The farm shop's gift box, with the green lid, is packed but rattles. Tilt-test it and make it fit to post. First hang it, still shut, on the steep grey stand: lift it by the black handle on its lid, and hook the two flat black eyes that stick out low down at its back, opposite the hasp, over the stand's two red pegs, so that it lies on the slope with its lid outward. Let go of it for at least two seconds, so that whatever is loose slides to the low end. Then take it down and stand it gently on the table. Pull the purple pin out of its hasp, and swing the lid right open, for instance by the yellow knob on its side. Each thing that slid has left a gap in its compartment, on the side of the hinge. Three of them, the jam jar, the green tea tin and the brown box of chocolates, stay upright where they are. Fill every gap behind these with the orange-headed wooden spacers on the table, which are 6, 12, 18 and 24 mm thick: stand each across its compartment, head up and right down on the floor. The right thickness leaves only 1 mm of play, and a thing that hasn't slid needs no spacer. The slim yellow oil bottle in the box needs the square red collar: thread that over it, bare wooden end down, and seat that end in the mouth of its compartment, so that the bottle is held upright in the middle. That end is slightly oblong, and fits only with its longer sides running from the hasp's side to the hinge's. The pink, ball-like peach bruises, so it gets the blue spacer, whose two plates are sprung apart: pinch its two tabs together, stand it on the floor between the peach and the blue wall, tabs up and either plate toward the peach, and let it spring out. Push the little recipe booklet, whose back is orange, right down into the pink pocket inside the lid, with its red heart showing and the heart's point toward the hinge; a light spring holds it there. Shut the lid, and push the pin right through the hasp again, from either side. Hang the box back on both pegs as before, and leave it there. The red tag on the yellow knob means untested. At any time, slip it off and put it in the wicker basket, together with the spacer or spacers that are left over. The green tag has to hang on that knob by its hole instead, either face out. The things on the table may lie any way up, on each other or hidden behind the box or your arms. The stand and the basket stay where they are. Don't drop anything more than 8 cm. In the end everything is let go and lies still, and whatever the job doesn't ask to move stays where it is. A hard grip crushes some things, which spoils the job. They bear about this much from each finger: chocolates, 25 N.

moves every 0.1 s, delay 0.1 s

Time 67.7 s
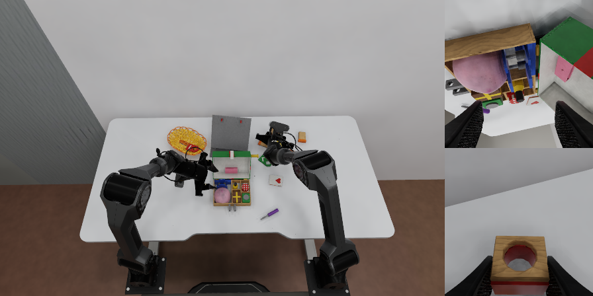C558 R559743421514556582595516473036 L495733359558581512513476596060

R474467458488508549490 L498470497543518521500
R473468457486509550490 L502465501545518517500
R471466457484508549490 L507462510546517513500
R471465456482508549490 L511461518547517510500
R470465455480508548490 L521454516547519505500
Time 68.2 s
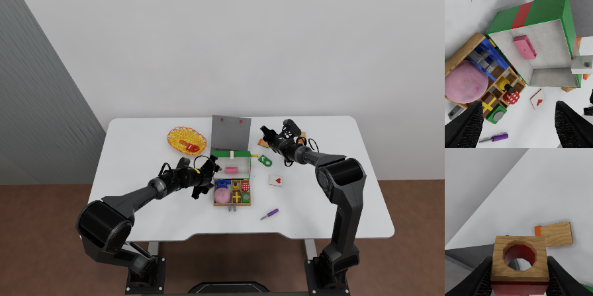C558 R548728405480568570563564456036 L496719358544576547546436561060

R469464455478508547490 L531447509547522501500
R469464454476507545490 L537448511546524498500
R469463453474505544490 L541452516544525495500
R470464455474503541490 L543465518538527494500
R471466458474502538490 L542478519533528494500
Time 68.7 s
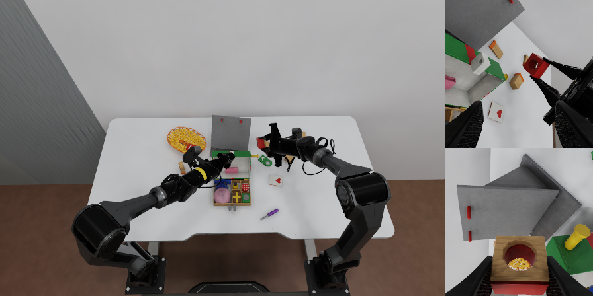C558 R537713388445564554513570430036 L507701366561540569556417499060

R476470465477501531490 L536487517524527493500
R480474470479500526490 L530492512518525492500
R485480477484499519490 L522496506512520493500
R488484482488499514490 L517498502508516494500
R492489488492500509490 L512497498505511496500
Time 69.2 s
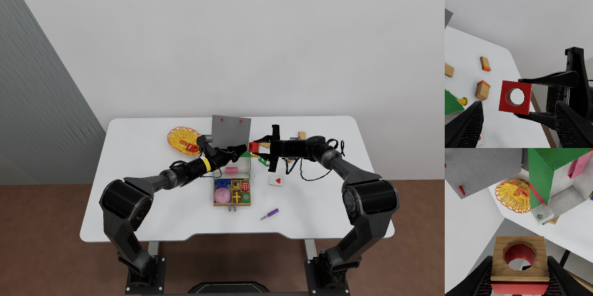C558 R529704377425554538490548413036 L518699374581518556544419461060

R495493493495500506490 L508497496503507497500
R497495496497501504490 L505497495502504498500
R498495496499501503490 L504497496501503498500
R498495497499501503490 L504498496501503498500
R498496497499500503490 L504498496501503498500
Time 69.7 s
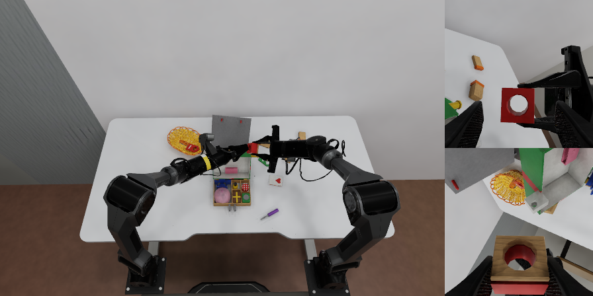C558 R528702375423552536488544411036 L519698374584515552541420457060

R498497498 L504498497501503499500
R498498498 L503499498
R499499498
hold
hold
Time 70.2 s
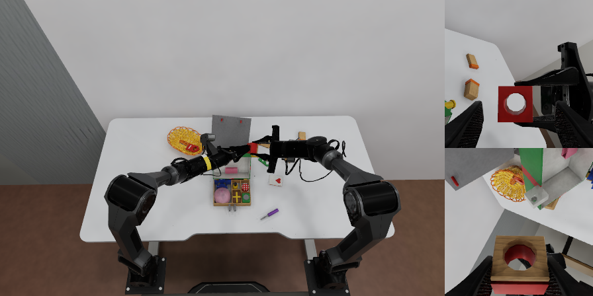C558 R528702375422551536487543411036 L520698374586514550539420455060

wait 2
L506501505
L513503511500499501500
L515504512
L515505510
L511505508
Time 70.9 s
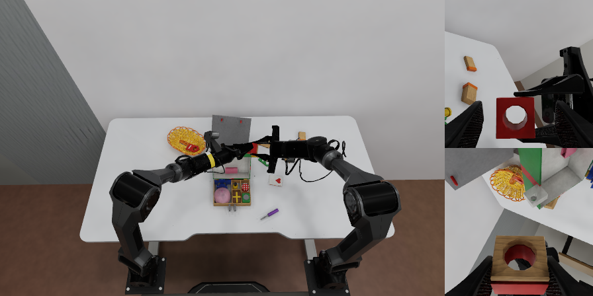C558 R528702375421551536487543411036 L524698376586513549538420454060

L509504506
L505503504
L502503502
L500502502
L500502501
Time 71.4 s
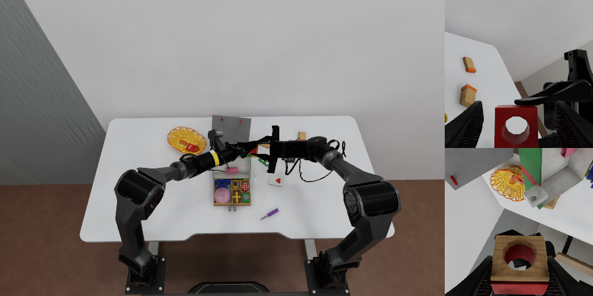C558 R528702375421551536487543411036 L527699378586513549538420455060

L500503501
L500503501
L500502501
hold
L500501500500500501461
L500500500500500500461
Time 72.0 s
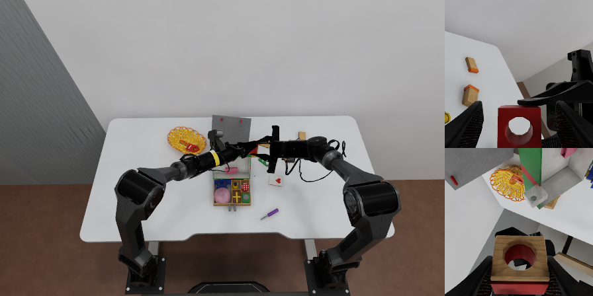C558 R528702375421551536487543411036 L527699378585514550540420455053

L500500500500500500476
L500500500500500500488
L500500500500500500488
L500500500500500500488
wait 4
R500500500500500500514
R500500500500500500513
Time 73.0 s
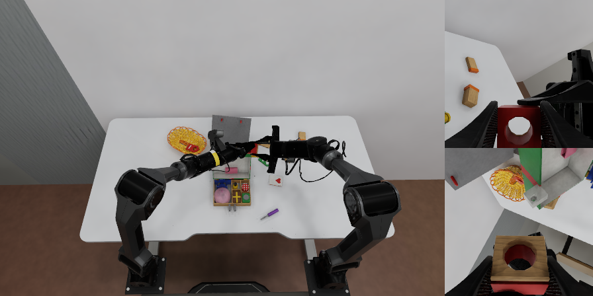C558 R528702375422551536487543411037 L527699378585514550540420455034

R500500500500500500508
hold
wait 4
R510496497
R520492493499501499500
R527507506494504496511 L498507498498498506490
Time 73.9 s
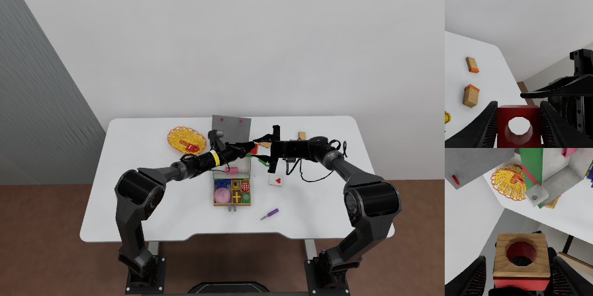C558 R529700374421550536486543411047 L527700378585515550540420455034

R529527520488508493511 L496514495495496512490
R527545536484511491506 L492526490492492523490
R525556545482513490500 L488534486489489530490
R524561550482514489500 L486544485487488536490
R524562551482515489500 L486550487486487538490
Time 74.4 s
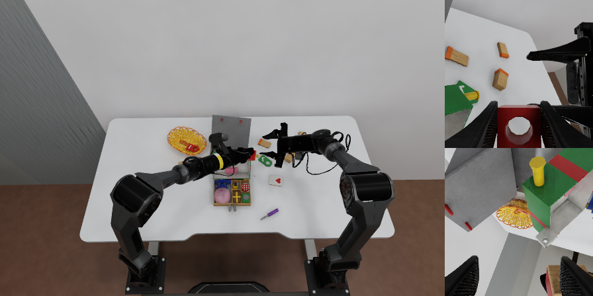C558 R539712385430562535480530407057 L525709375574541554563431466034

R525562551482516489500 L482543485488486538490
R525561551482516489500 L478537483490486539490
R524558547483515489500 L477536483491487538490
R523554544484514490500 L479535485491487537490
R520546536487512491500 L482531488493489531490
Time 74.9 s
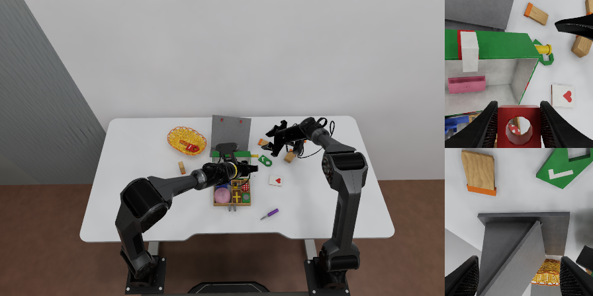C558 R546735405445578530465511407057 L519725368531578554595470489034

R517539528488510493500 L484527489495490527490
R513529519491507495500 L488522493497493518490
R510523514492505496500 L492519497499495511490
R508515508495503497500 L494511501500497505490
R506510503497502498500 L496504503501498502490
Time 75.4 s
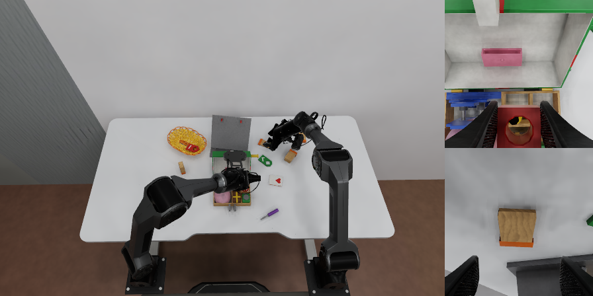C558 R551747415454585524456502410057 L515736364502587549600498499034

R505507501498502498500 L498499503
R504506501 L498498503
R504506501 L498498503
R504507500 L497498503
R503506500 L497499502
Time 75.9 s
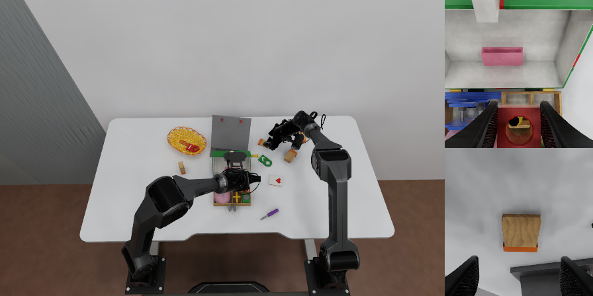C558 R551748416455586524455501411057 L515736364502587550600499499034

R502503500 L498499502
hold
hold
hold
hold
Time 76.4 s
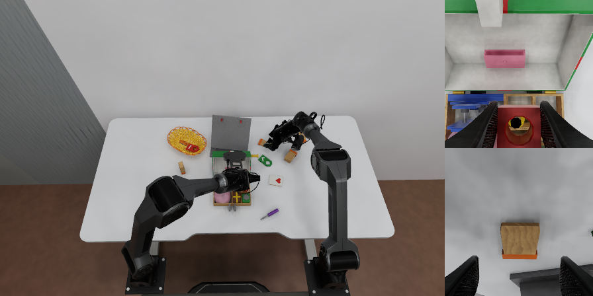C558 R552750415456587523455500411057 L515736365501586550600499500034

L500506501
L499511501
L499510501
L499512500
L500513500
L500514500
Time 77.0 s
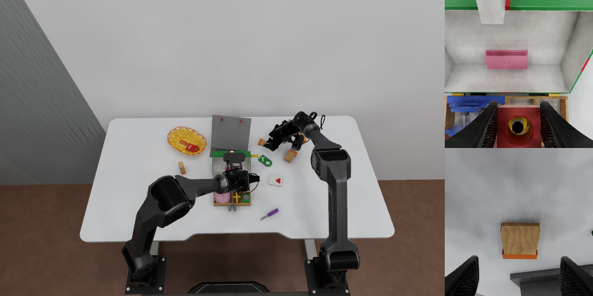C558 R552750415456587523455500411057 L514738365499586551600500501034

L499512499
L500510501
L501510502
L502510503
L502508503
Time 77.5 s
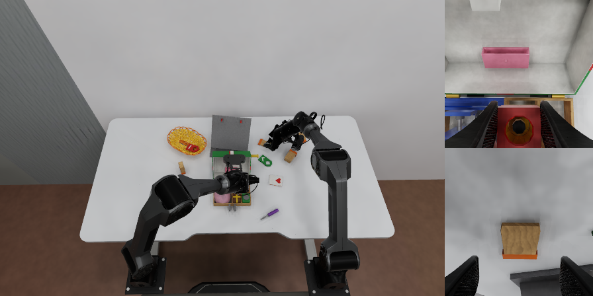C558 R552750415456587523455500411057 L514742366499586551600501501034

L503505503
L503502502
L503500502
L503500501
L503500501
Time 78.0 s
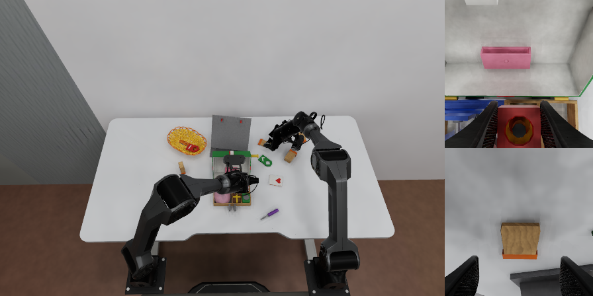C558 R552750415456587523455500411057 L514744366499586550600501501034

L502500501
hold
hold
hold
hold
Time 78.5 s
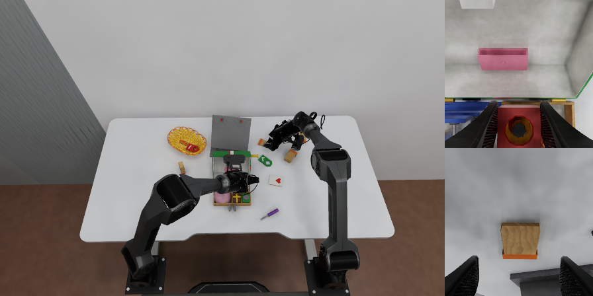C558 R552750415456587523455500411057 L515744367500586550600500500034

L502502499
L503503498
L502503498
L502501498
L502501498
L502501498
L502501498
hold
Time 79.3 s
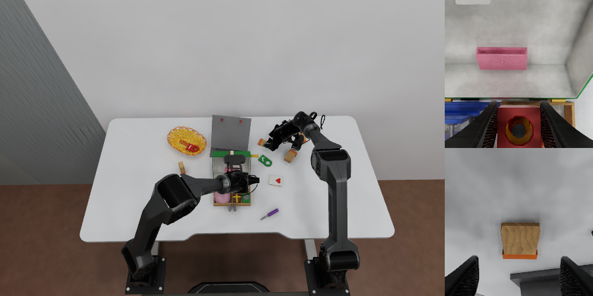C558 R552750415456587523455500411057 L515745367500586550600500501034

hold
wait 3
L500502501
L499505501
L499505501
L499504500
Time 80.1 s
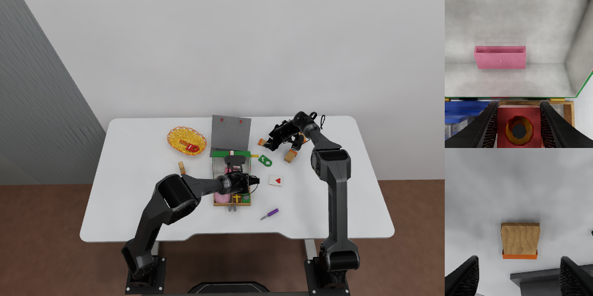C558 R552750415456587523455500411057 L515745367500586551600500500034

L499502500
hold
hold
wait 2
R495507502 L499501500499500500514
R491514503500499501500 L499501500500500500509
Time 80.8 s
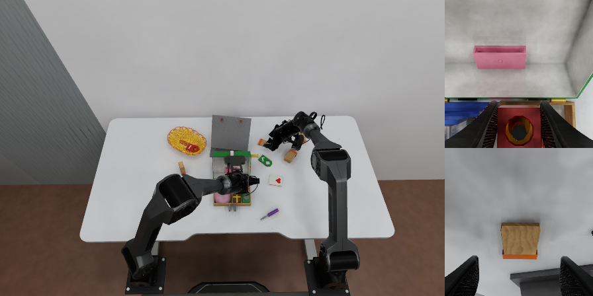C558 R552750415456587523455500411057 L515746367500586551600500500036

R489518504 L499501500500500500505
R488519502 L497501500
R489515502 L497493495
R489511502 L497485489499499502500
R491506501 L498481487
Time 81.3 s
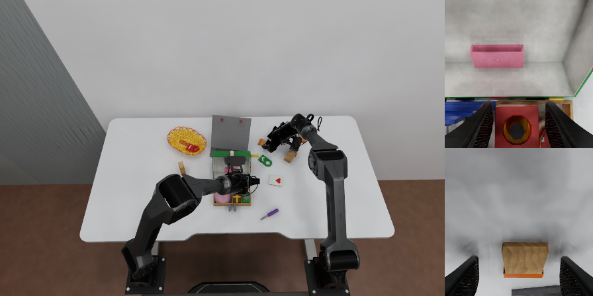C558 R551755417456587522455500411057 L516745366501586551600499500043

R493504500 L499480487
R493504499 L498487491
R493504499 L498492494
R493504499 L498496496
R493504499 L498497496
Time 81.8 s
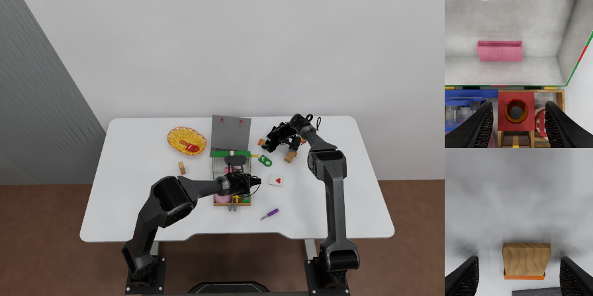C558 R550755417456587523455500411057 L516741364501586550600499500043

R494504499 L498496497
R497503499 L498496497
R498503498 L499497498
R500503498 L499499498
R500503498
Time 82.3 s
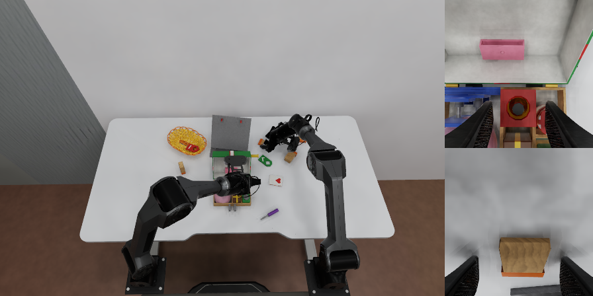C558 R549755417455586523455500411057 L516740363500587550600500501043

R500503498
R500503498
R500502498
R500502499
R500503499
R500502499
R500502499
R500502499
R500502499
R500502499
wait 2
R500501499500500500461
R500501499499500500461
R502501500500500500475
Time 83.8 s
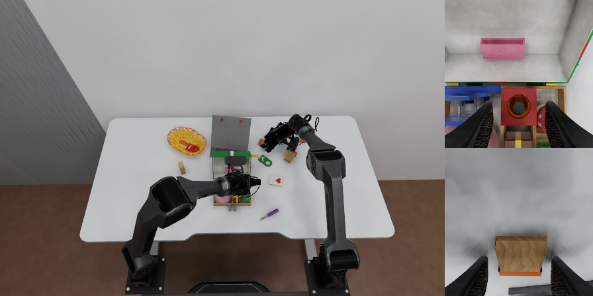C558 R548755417455586523455500411037 L515740363500587550600500501043

R503501500500501499490
R503501500500501499490
R503501500500500499490
R502501500
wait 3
R501490498 L498489498500503495489
R501480497 L495478496499505491489
R494465485503498503490 L491458493497508484495
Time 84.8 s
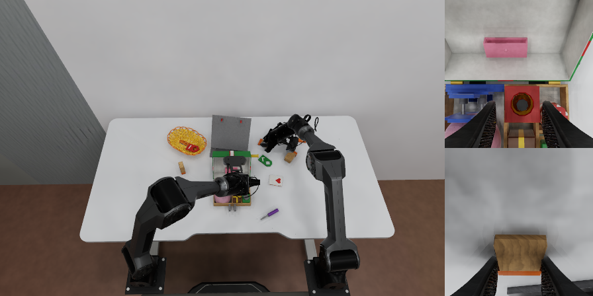C558 R548755417455586523455500411030 L514738362501587550600499499036

R488451476507495507490 L490444492496511478500
R480436468513493511490 L491440494497511477500
R474425468518493514490 L493442497497511477500
R472422466519493515490 L495446501497511479500
R472423465519493515490 L497448503497511480500
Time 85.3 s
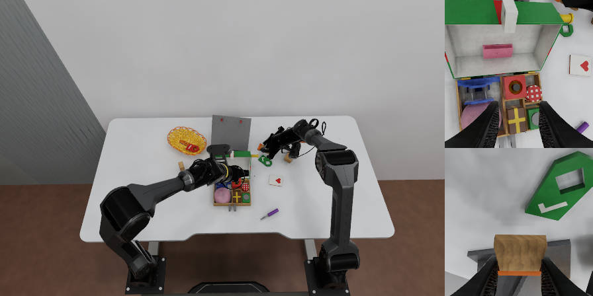C558 R544742402446581524461501408030 L509716359531585542595472488033

R471423462518492515490 L500447509498511479500
R470424460518492516490 L502444513497511477500
R472427463518492515490 L507447520497514473500
R473430464517492515490 L511451525497515470500
R476438469514493513490 L517471528497516469500
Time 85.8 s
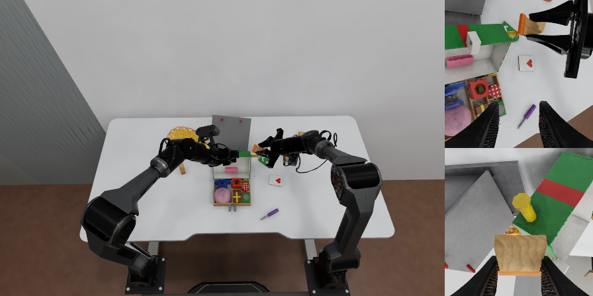C558 R535719384432565533468513406030 L509696363562572530578442477033

R479444473512494512490 L520491530496516470500
R483454481510495510490 L519507527496513474500
R486460486509496509490 L517513523497511477500
R490468492507497507490 L513511518499508483500
R492473496506498506490 L510507515500506487500
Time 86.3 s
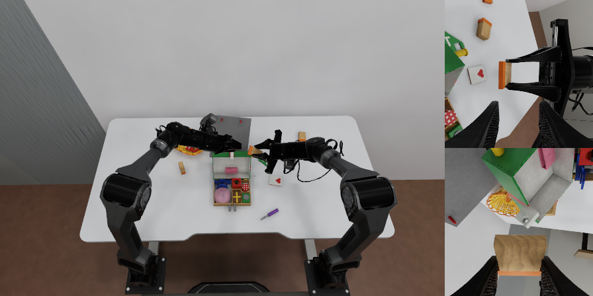C558 R530708375424556534471519406030 L516696372588546511547417470033

R494476498505498505490 L505502511501503492500
R494477499505498505490 L502498508501501495500
R494477500505498504490 L500497506501500497500
R494477500505498504490 L500497506
R495481500504499504490 L500497506
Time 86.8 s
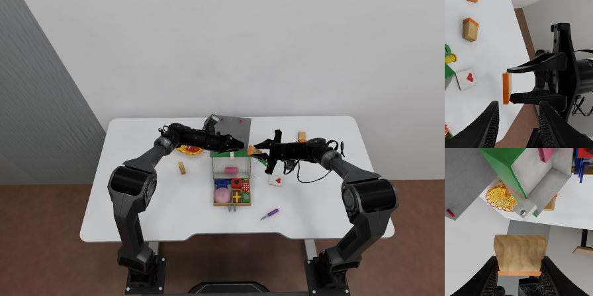C558 R529706374423554535472520406030 L518698374592539507539414469033

R497486501503499503490 L500497506
R498492502 L500498504
R499496502 L500499502
hold
hold
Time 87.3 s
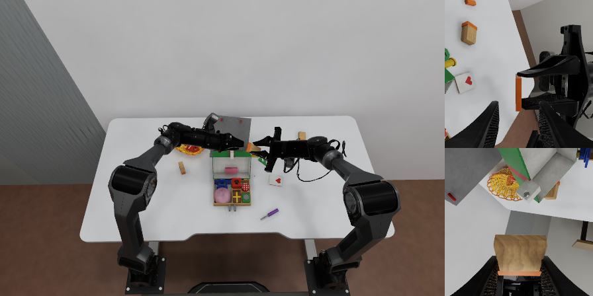C558 R528701374421550535472522406030 L518697375592538508538413468033

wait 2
L508503501501499502500
L517506503502498504500
L520508504502497503500
L520509504500498502500
L514508503
L510506503
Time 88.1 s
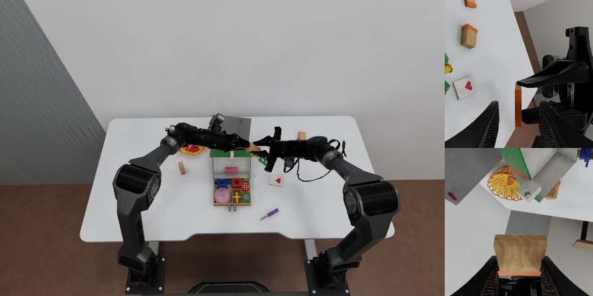C558 R528701375421550535472522406030 L523699376591539509540414467033

L506503502
L504501502
L503501502
L502501502
L502501501
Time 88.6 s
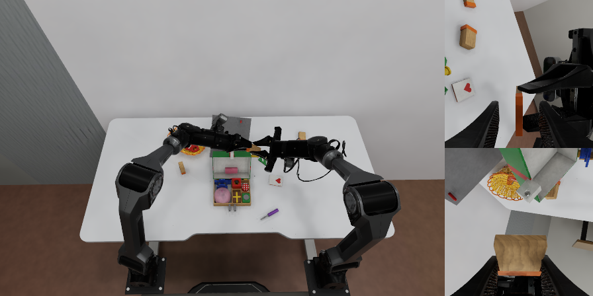C558 R528701375421550535472522406030 L525700377591539509540414467033

L502501501
hold
hold
L500500500500499500467
L500500500501500500467
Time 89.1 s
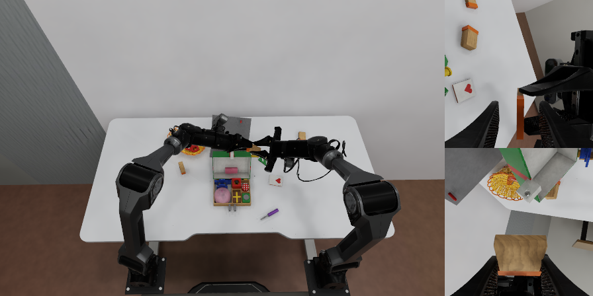C558 R528701375421550535472522406030 L525700377591540510541415468026

L500500500501500500482
hold
hold
hold
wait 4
R500500500500500500514
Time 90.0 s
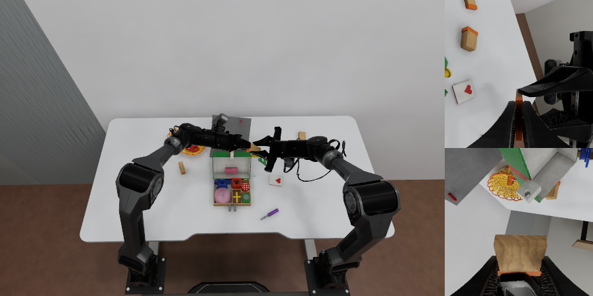C558 R528701375421550535472522406030 L525700377591540510541415467005

R500500500500500500513
R500500500500500500509
hold
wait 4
R511496496
R522492492500501499500
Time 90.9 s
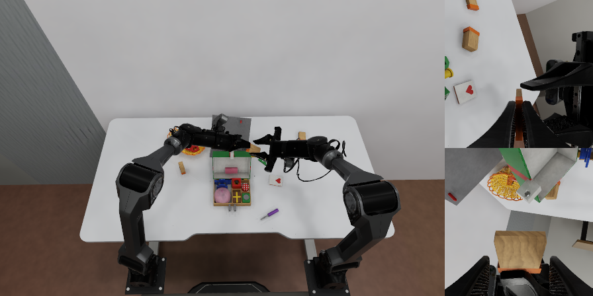C558 R528701375421550535472522407042 L525700377591540511541415468005

R532510489498500495529 L500504495503505504496
R538531488496500491529 L500509490507510508496
R539555490492500484516 L501517483514519515496
R538568493489500479500 L502525477519526521496
R537575494486500471500 L501531474522530525496
